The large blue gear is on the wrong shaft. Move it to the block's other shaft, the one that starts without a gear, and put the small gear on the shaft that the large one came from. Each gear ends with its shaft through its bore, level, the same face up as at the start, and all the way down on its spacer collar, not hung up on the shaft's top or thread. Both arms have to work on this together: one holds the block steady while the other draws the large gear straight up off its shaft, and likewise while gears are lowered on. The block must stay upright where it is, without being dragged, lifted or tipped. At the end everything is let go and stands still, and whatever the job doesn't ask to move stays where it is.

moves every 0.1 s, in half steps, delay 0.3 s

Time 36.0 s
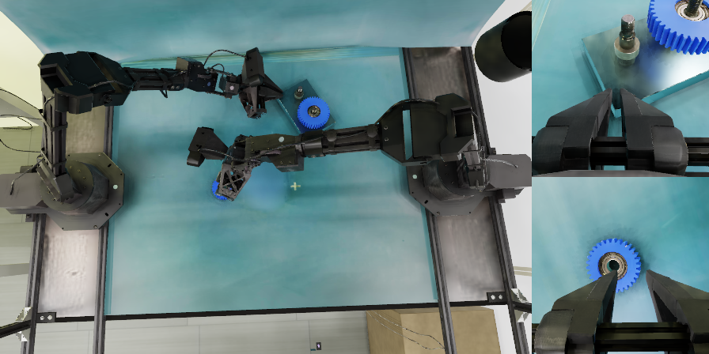C578 R476709294462592495528516595026 L514713353586550509511499401006

R502534504 L495520488
R504536504 L495522490
R506542504 L495520488
R508536504 L495520488
R508534504 L495520490
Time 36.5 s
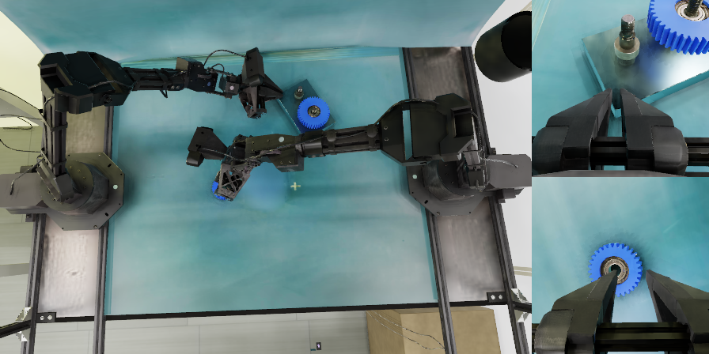C578 R475709294460592495527517595026 L514713353586550509511499401006

R508532504 L496518492
R508530502 L495520488
R508530504 L495522488
R508530504 L495520490
R506522504 L495520488
R504514504 L495522488
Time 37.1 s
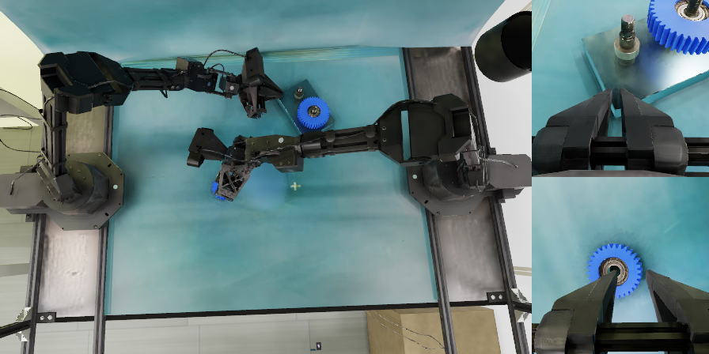C578 R475711294461592495527517595026 L514713353586550509511499401006

R500506502 L495520490
L495520488
L495520488
L495522488
L495520490
